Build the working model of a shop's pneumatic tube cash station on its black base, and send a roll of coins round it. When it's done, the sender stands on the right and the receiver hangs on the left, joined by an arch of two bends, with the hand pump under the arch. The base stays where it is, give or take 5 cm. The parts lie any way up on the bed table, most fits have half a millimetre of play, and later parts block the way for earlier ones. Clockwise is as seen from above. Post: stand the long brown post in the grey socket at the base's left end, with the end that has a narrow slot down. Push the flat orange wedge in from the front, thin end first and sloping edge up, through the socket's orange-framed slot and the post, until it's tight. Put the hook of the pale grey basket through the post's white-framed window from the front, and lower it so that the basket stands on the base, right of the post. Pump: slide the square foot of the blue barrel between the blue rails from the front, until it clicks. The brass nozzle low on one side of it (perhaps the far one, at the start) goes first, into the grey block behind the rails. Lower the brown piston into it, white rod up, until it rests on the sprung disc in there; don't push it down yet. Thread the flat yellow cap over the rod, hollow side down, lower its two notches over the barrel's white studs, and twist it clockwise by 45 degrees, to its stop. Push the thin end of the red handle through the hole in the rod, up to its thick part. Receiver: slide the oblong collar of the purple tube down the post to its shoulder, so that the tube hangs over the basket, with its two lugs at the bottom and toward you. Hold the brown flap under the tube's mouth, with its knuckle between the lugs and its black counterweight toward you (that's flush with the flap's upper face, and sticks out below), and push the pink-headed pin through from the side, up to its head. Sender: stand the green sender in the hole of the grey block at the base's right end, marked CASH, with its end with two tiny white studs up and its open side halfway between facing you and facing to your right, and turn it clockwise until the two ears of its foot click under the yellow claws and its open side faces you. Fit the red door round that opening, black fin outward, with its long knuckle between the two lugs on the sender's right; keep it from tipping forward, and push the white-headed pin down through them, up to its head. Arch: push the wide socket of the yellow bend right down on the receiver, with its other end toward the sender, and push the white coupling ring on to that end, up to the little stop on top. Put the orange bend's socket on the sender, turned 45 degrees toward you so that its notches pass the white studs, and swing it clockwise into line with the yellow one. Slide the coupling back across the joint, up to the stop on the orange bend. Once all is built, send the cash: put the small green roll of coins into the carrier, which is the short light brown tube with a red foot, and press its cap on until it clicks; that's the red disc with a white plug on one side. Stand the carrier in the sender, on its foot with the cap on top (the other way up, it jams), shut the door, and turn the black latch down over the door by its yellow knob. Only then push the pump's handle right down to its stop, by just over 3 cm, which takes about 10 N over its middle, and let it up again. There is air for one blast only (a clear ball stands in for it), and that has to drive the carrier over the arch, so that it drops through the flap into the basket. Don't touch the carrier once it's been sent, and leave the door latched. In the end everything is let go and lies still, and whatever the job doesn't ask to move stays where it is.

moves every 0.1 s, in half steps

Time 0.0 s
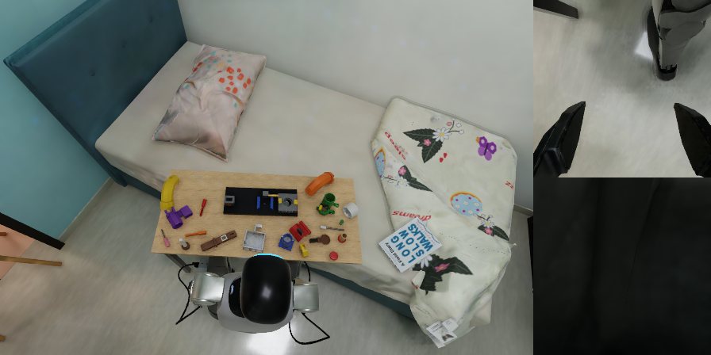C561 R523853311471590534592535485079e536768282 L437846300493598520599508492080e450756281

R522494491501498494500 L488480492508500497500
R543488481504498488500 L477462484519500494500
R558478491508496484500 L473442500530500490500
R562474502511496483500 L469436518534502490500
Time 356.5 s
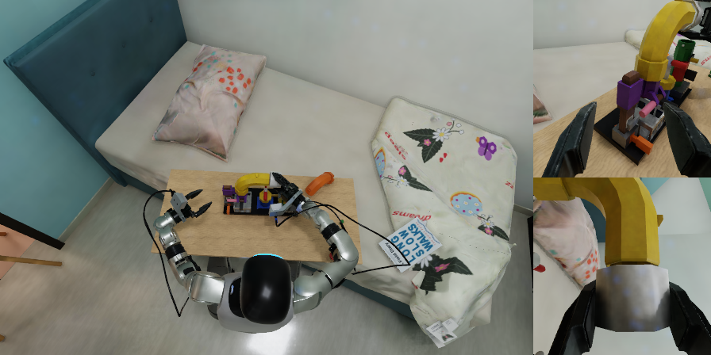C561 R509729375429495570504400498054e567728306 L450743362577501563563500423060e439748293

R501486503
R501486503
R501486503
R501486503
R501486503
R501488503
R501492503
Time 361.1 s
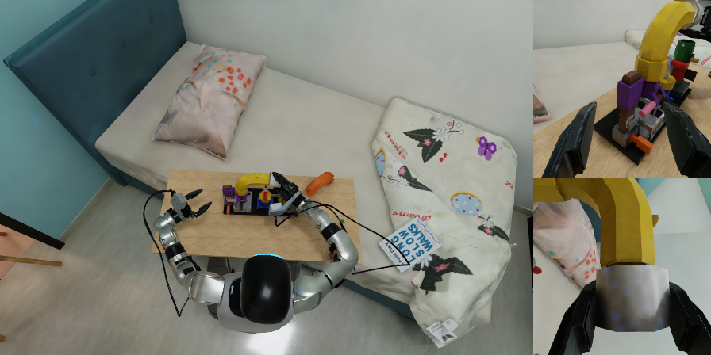C561 R509728375429494570506400498054e567728306 L450743362577501563563500423060e439748293

R500506500
R500506500
R500506500
R500506500
R500506500
R500506500
R500506500
R500506500
R500504500
R500504500
R500504500
R498504499
R496504500
R494504499
R492504498
R490502497
R490502497
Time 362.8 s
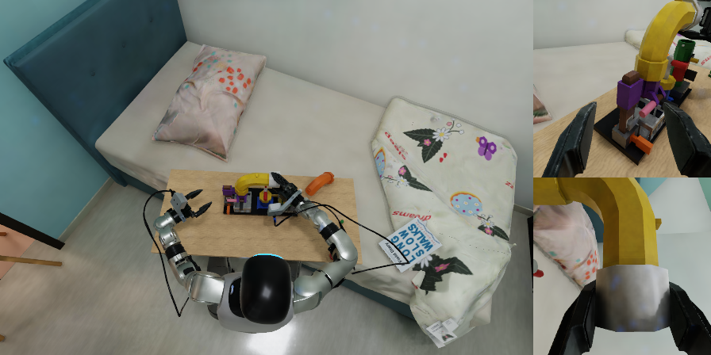C561 R508728375429495570506400498054e567729306 L450743362577501563563500423060e439748293

R490502497500496500490
R488500496
R493500496
hold
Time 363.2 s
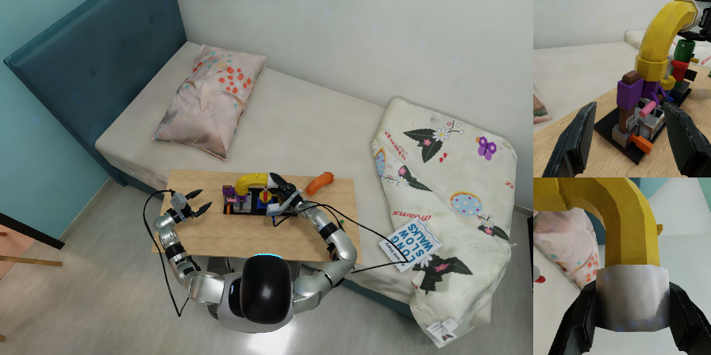C561 R506729375428495569506400499054e566729307 L450743362577501563563500423060e439748293

hold
hold
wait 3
R493500501
R484500501
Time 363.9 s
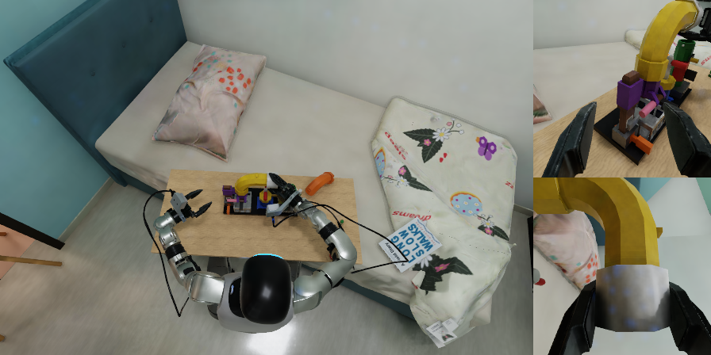C561 R506729375428494569506400498054e566729307 L450743362577501563563500423060e439748293

R477498502
R475500501
R475500501
R475500501
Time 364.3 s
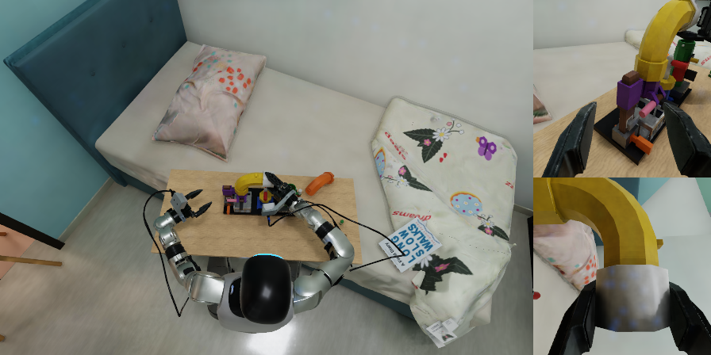C561 R502728375429494570506400498054e564729309 L450743362577501563563500423060e439748293

R474502498
R470504496
R466506492
R462506488498492499490
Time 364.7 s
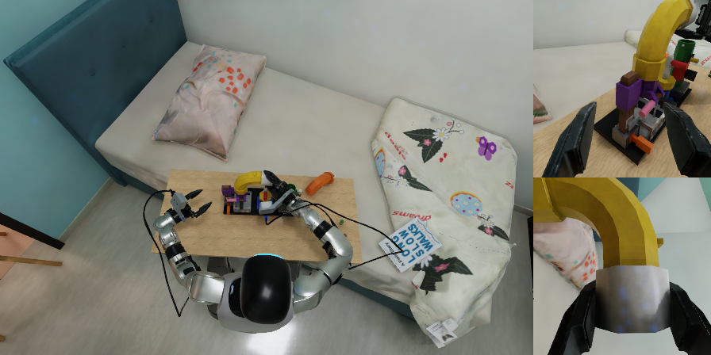C561 R501727377431494572505400497054e563729310 L450743362577501563563500423060e439748293

R465508485498490499490
R468508484498488499490
R468510484497488501490
R468510484497488501490
R468510484497488501490
R469510482497488501490
R469510482497488501490
R469510482497488501490
R469510482497488501490
R469510482497488501490
R469510482497488501490
R469510482497488501490
R469510482497488501490
R469508487499490497490
R470506492498490495490
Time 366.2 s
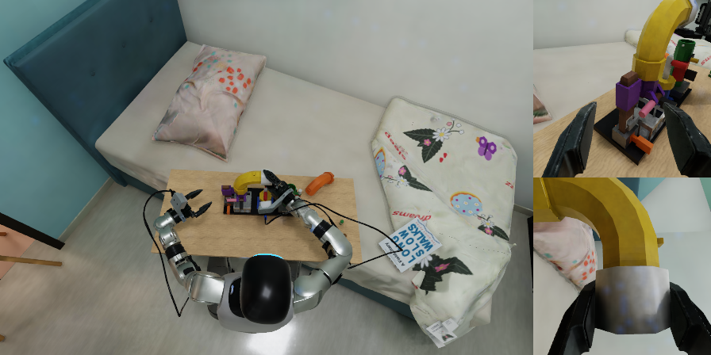C561 R501727377431495572504400497054e563729310 L450743362577501563563500423060e439748293

R471504495499492493490
R474504498499494493490
R477506497500494496490
R478506496499494497490
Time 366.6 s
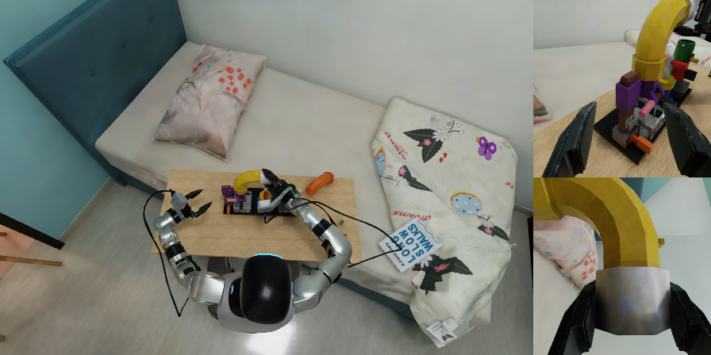C561 R500726378431497572501400496054e562728311 L450743362577501563563500423060e439748293

R477508493498494499490
R478508491498494499490
R478506491498494499490
R478506491498492499490
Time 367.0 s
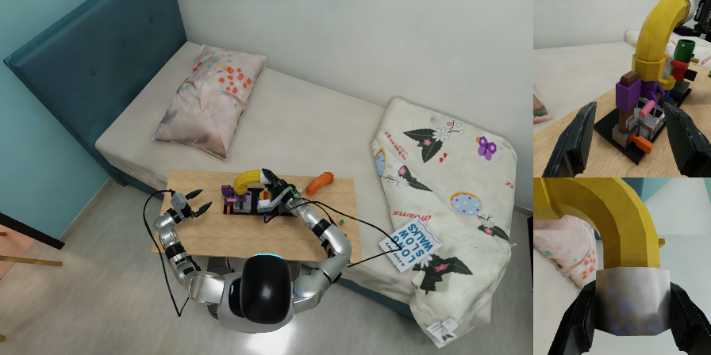C561 R500726378431497572501400496054e562728311 L450743362577501563563500423060e439748293

R478506491498492499490
R478508491498492499490
R478508491500494500490
R478508491500494500490
R478506491498494499490
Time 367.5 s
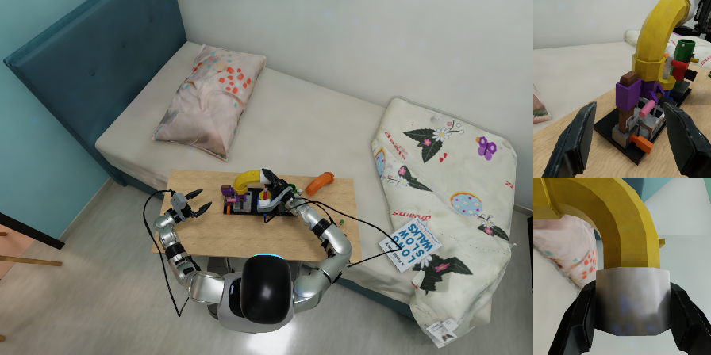C561 R500726378431497572500400496054e562728311 L450743362577501563563500423060e439748293

R478508491498492499490
R478508491497492501490
R478508491497492501490
R479506489497494501490
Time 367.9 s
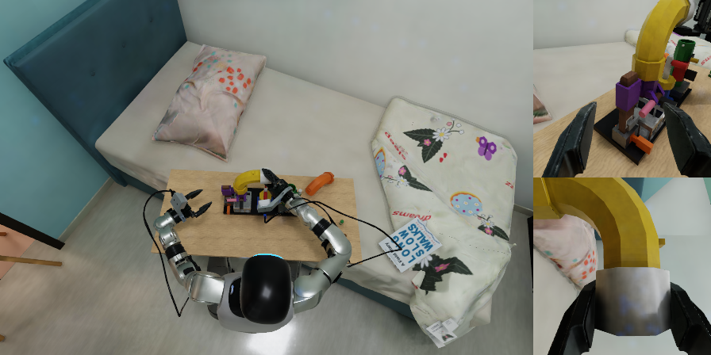C561 R500726378431497572500400496054e562728311 L450743362577501563563500423060e439748293

R479506489497494501490
R477504488497490496490
R478502487499488493490
R478504487499486493490
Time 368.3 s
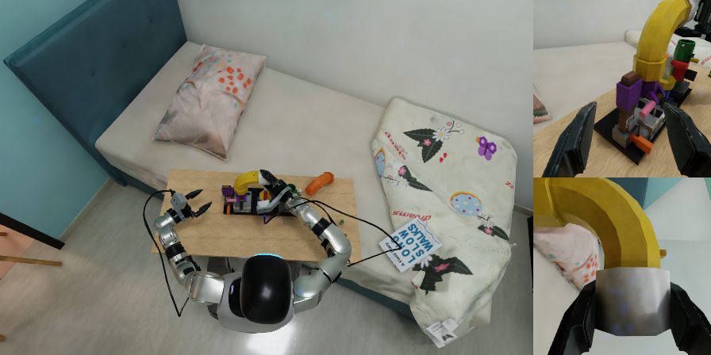C561 R498727377429500570498400497054e562727311 L450743362577501563563500423060e439748293

R484500492500490496490
R489500495500492496490
R489500495499492497490
R491500496500492500490
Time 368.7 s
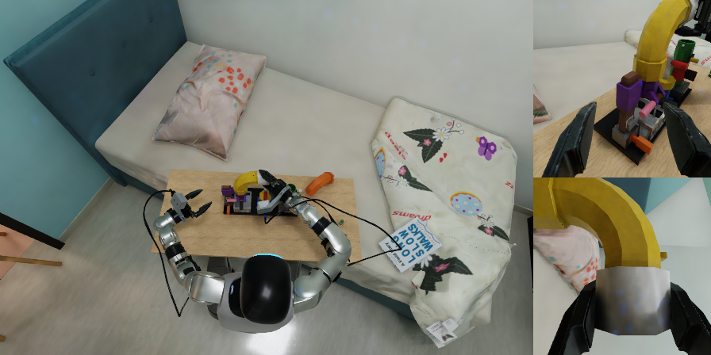C561 R498727377427501568496400497054e562727312 L450743362577501563563500423060e439748293

R491500496501494503490
R491500496500496504490
R491500496499498506490
R491498496
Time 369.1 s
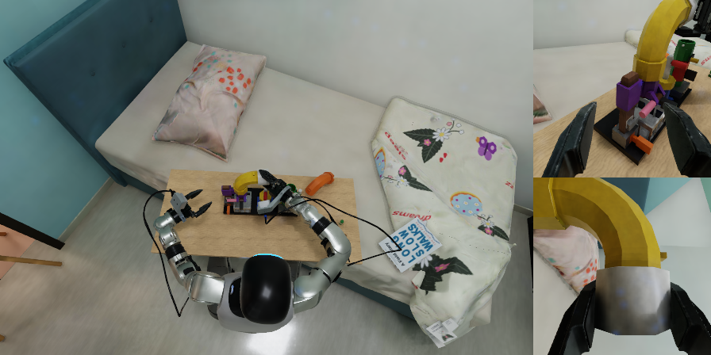C561 R498727377427500568497400497054e561727312 L450743362577501563563500423060e439748293

R491498496498500504490
R491500496500498500490
R491500496
R491500496
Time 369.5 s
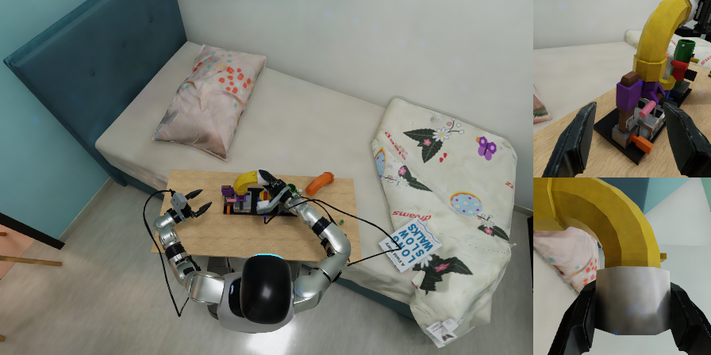C561 R497727377427500568497400497054e561727312 L450743362577501563563500423060e439748293

R491500496
R492500494
R492500494
R491500496
R493500496
R493500496
R493500496
R493500496
R493500496
R493500496
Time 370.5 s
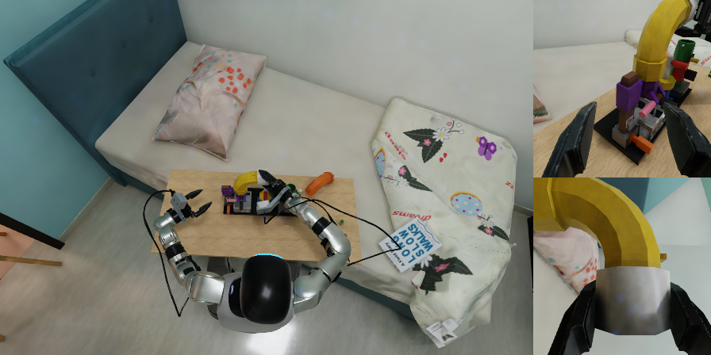C561 R497727377427500568497400497054e561727312 L450743362577501563563500423060e439748293

R494500495
R496500496
R496500496
R495500497
R495500497
R496500496
R496500496
R496500496
R496500496
R487500498501500498490
R483502503502506496490
R480502499502502496490
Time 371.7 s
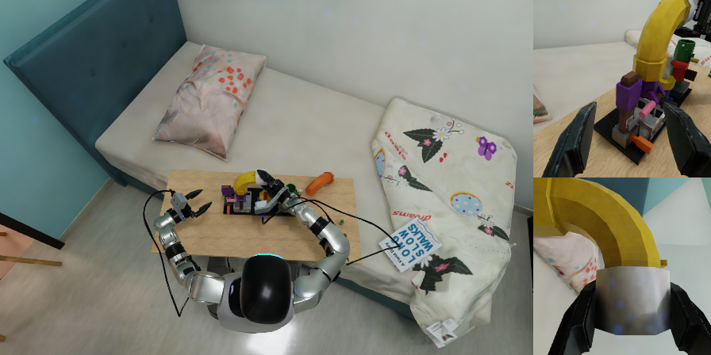C561 R495727377428500569497400497054e561728312 L450743362577501563563500423060e439748293

R481500493501498498490
R489500495
R494500495
R493500496
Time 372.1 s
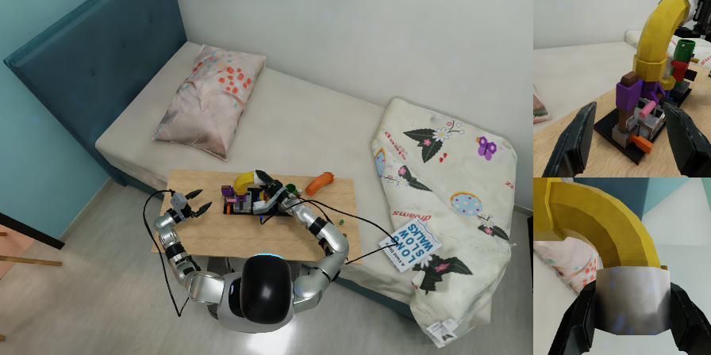C561 R495726376428500569497400496054e560728313 L450743362577501563563500423060e439748293

R493500496
R493500496
R493500496
R494500495
R494500495
R493500496
R493500496
R493500496
R493500496
R493500496
R493502496
R493500496
R497504496500498500490
R502506496501500503490
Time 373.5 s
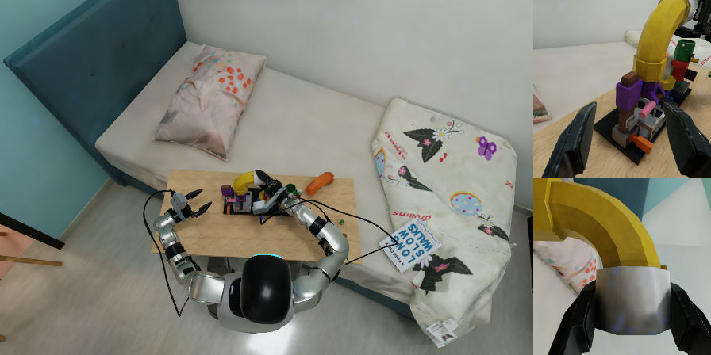C561 R495726376428500569497400496054e560728313 L450743362577501563563500423060e439748293

R504506496500502504490
R506508496500504504490
R506508496499504506490
R510510498499504506490
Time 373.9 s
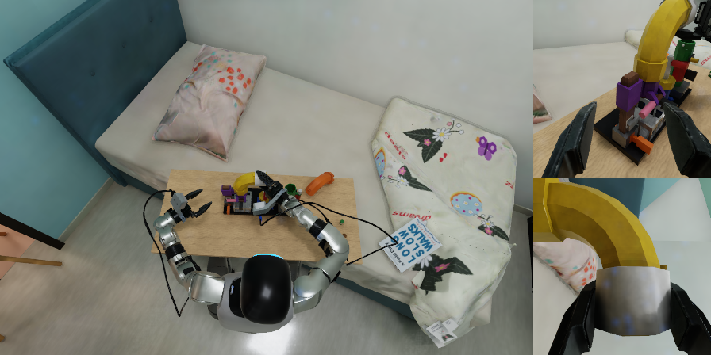C561 R495727376429496571501400496054e561729312 L450743362577501563563500423060e439748293

R512510499497506505490
R512510499497506505490
R509508500498504504490
R508508502
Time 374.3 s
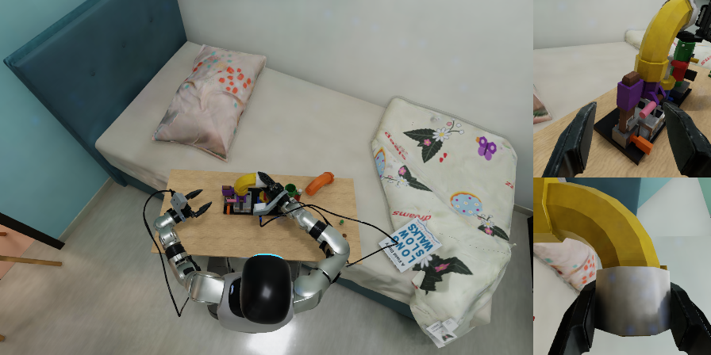C561 R496727375431495572504400496054e561730311 L450743362577501563563500423060e439748293

R505506503
R505506503
R505506503498502499518
R505506503498502499518
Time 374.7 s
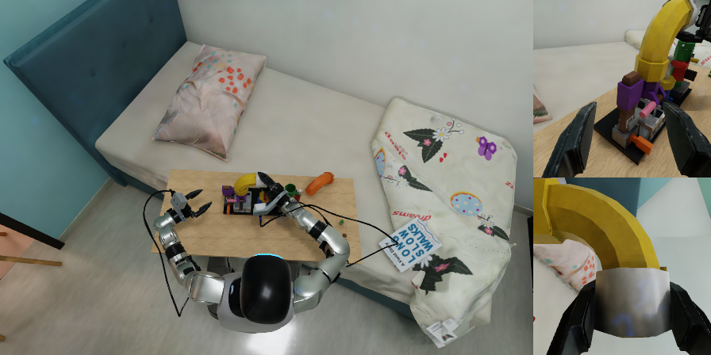C561 R496727375430494571504400496055e561730311 L450743362577501563563500423060e439748293

R507506504498504499515
R508506506
R508506506
R512506508
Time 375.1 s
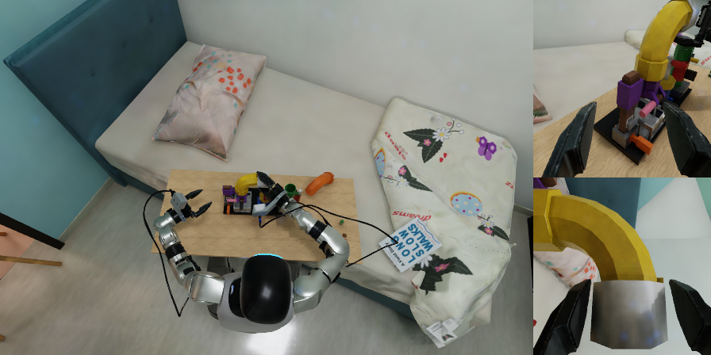C561 R495728374430494571504400496070e561730311 L450743362577501563563500423060e439748293

R512506508
R521508497
R532508485
R536504478
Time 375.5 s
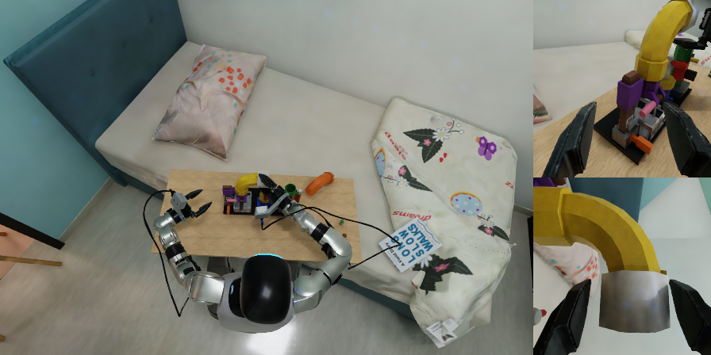C561 R498729372430496571503400497070e563730309 L450743362577501563563500423060e439748293

R535498479500504500500
R533496479496502500500
R534496477493500501500
R536492469486494502488
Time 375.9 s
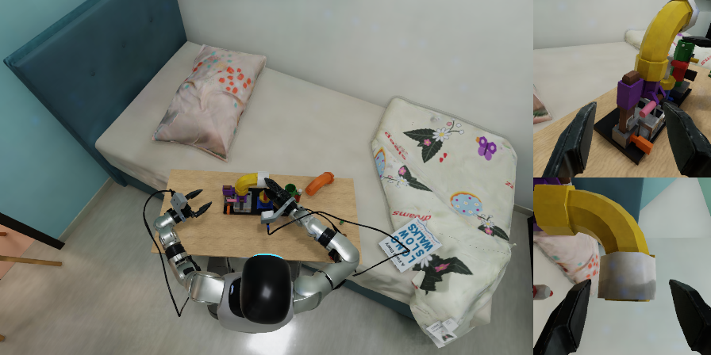C561 R503728368429497570502400498068e568728304 L450743362577501563563500423060e439748293

R538490465481492502488
R540480473472492506494
R538474483465492512500
R546464507464504527500
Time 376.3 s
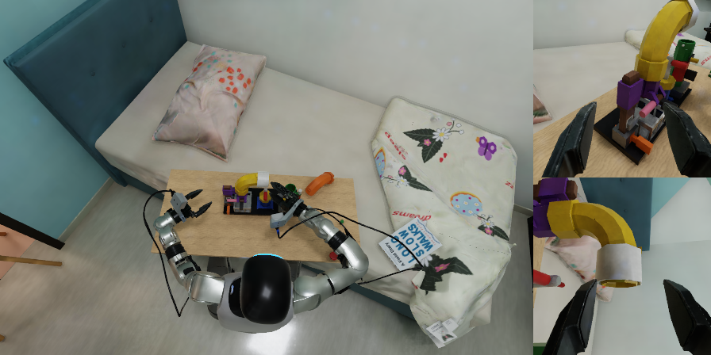C561 R508724362424505565506401514060e573724299 L450743362577501563563500423060e439748293

R557462529465516538500
R581462549458532557500
R602466560452544570500
R621484567446556578500
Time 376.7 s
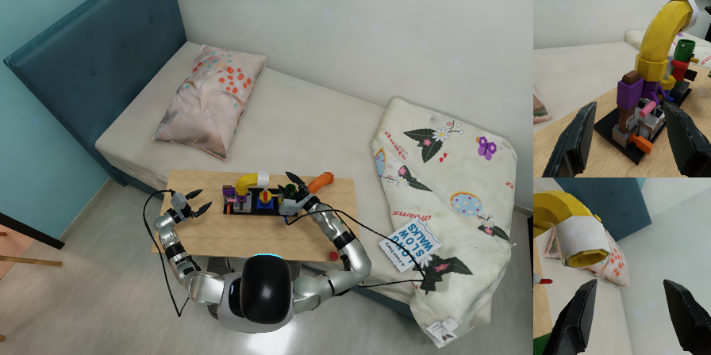C561 R520717369435498576541415533060e574723297 L450743362577501563563500423060e439748293

R628500566445560580500
R632526559446562578500
R633544551446562578500e503520490
R627570541446562576500e501526494
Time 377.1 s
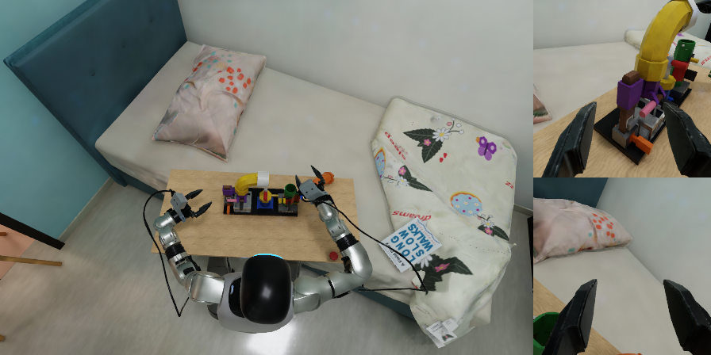C561 R540722379466502594584457532060e574725295 L450743362577501563563500423060e439748293

R623580532446562576500
R608594520447562574500
R595610512446560576500
R575624502447558579500
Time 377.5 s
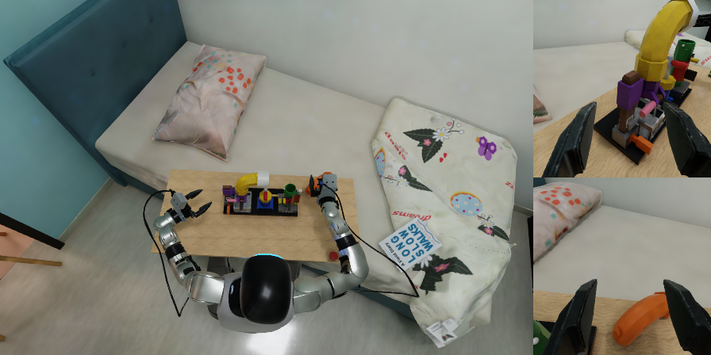C561 R556739382495524597600507503060e573731296 L450743362577501563563500423060e439748293

R563630494449556580500
R546628489455554581500
R533620487462556581500e467568508
R516592504481552573500e454574513
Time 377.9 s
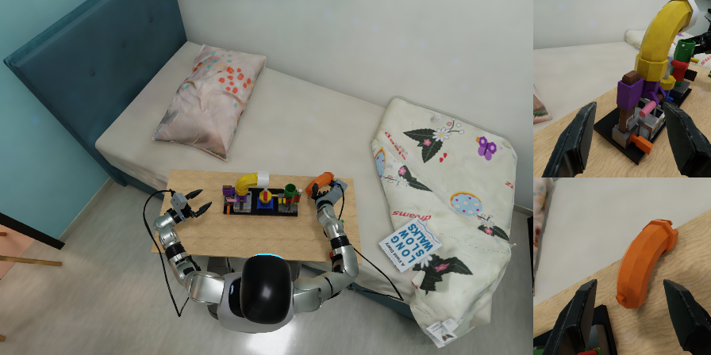C561 R560762381506549587580550466060e568740298 L450743362577501563563500423060e439748293

R506564519497548564500
R510534530505538540500
R507528530504526527500
R507516517501512512500e472516515
